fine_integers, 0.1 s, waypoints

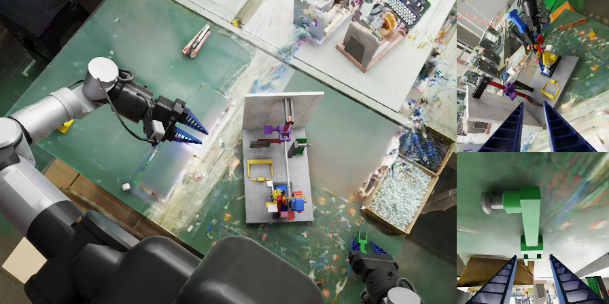R 363 -288 23, 49 25 -84, -44 90 1, 49. L 335 242 238, 13 -92 -37, -74 16 -65, 31. Camera 118 25 1130, 24 15 -96, 53 -85 0
36307,-28830,2311,-5795,25038,1827,4948,33509,24200,23768,10463,-20993,14992,3081

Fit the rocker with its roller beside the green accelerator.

36677,-28713,1797,-5781,25033,1845,5063,33446,24171,23673,10463,-20976,14999,3121
